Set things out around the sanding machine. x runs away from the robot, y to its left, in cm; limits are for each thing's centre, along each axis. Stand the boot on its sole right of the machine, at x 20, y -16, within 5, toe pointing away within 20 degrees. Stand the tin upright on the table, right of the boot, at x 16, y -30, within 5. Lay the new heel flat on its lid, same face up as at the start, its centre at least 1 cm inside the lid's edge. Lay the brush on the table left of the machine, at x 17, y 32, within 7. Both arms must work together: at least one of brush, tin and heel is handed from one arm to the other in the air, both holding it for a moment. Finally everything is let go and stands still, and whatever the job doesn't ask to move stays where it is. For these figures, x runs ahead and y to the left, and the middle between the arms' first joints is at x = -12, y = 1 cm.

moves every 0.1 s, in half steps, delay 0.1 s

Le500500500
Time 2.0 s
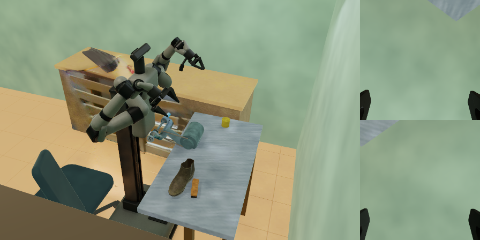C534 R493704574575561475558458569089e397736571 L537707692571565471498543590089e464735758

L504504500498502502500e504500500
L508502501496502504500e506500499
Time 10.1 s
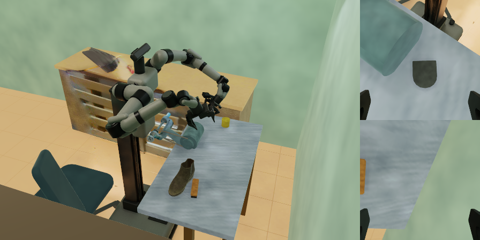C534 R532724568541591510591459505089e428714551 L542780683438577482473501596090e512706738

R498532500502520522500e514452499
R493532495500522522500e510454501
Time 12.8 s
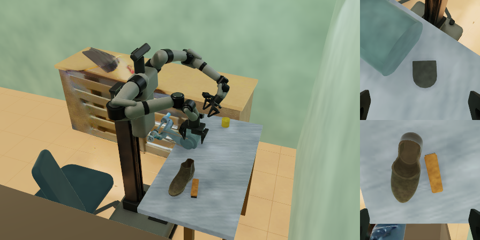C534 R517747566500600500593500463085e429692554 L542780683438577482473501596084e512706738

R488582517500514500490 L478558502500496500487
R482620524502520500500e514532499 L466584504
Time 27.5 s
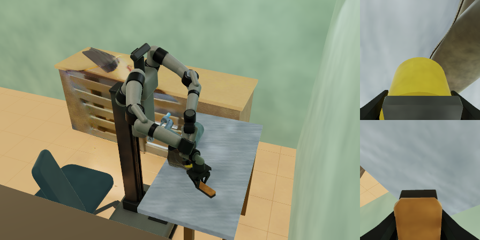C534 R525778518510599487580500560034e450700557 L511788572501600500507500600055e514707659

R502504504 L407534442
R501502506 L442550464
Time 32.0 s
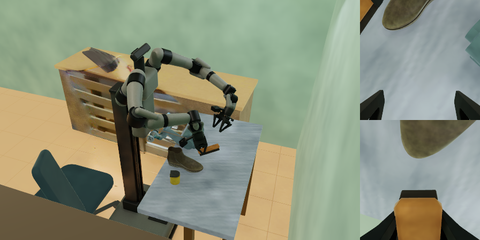C534 R533782589527596495483510598034e452705558 L554769623449576460453514587064e525711711

R507512618496452498490
R499514589498466500490
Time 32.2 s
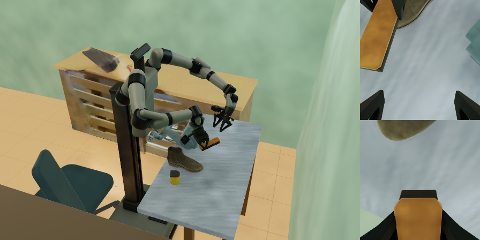C534 R535782600529596497467513594034e457708560 L554769623449576460453514587064e525711711

R500510558500478500490
R497508525498490502490
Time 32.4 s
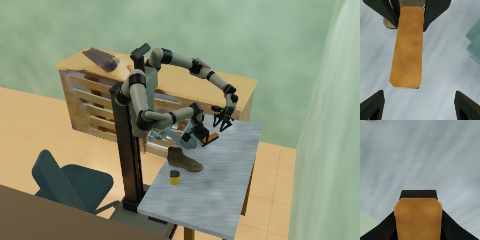C534 R536783608530595500457513589034e461711561 L554769623449576460453514587064e525711711

R495508509
R492508501
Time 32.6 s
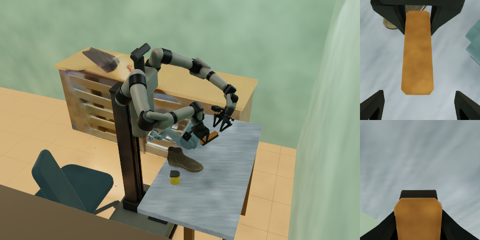C534 R536783610530595501454514588034e462711562 L554769623449576460453514587064e525711711

R494508497
R494506499
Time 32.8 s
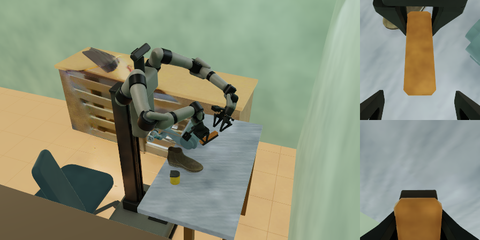C534 R536783611530595501454513588034e463712562 L554769623449576461453513587064e525711711

R494506497
R496504498
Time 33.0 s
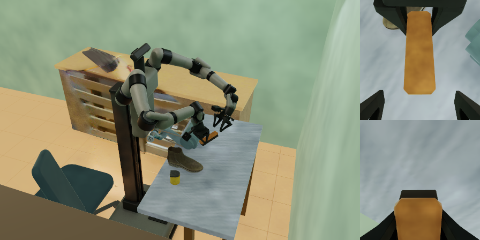C534 R536783610530596501454514588034e463712562 L554769623449576461453513587064e525710711

hold
hold
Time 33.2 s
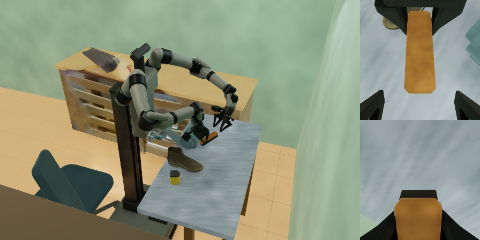C534 R535784610529596501454513588034e463712562 L554769623449576461453513587064e525710711

hold
hold
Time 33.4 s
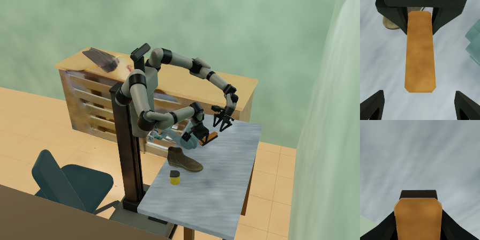C534 R535784610529596501454513588034e463712562 L554769623449576461453513587064e525711711

L491510495
L485520490
L474536481
L465546474
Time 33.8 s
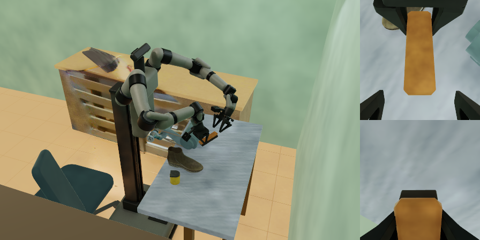C534 R535784610529596501454513588034e463712562 L553771622449576461453514587064e525711710

L465546476
L472538481
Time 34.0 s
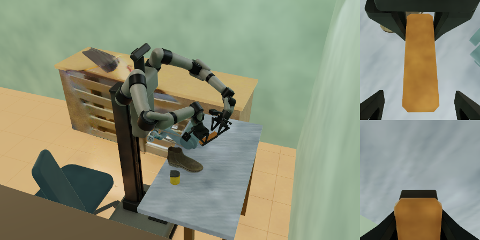C534 R535784610529596500454513588034e463712562 L550775620449576461454514588064e525713710

L487518487498498500460
L493508493498498500460
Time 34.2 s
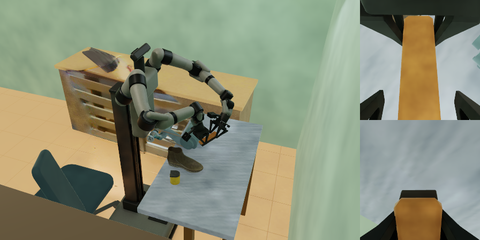C534 R535784610529596500454513588034e463712562 L548778618448576461454514588057e525714709

L498504496500498500472
L498504498500498500490
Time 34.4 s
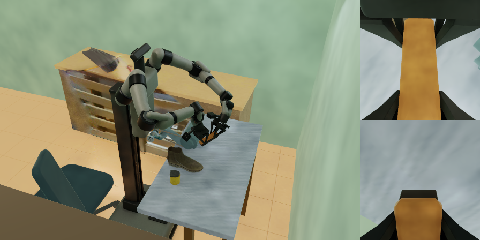C534 R535784610529596500454513588034e463712562 L548778618448576460454514587034e525714709

L498504498500498500490
L498504498500498500490
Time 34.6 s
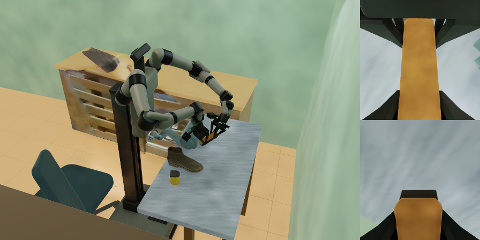C534 R535784610529596500454513588033e463712562 L548778618448576460453514587034e525714709

hold
hold
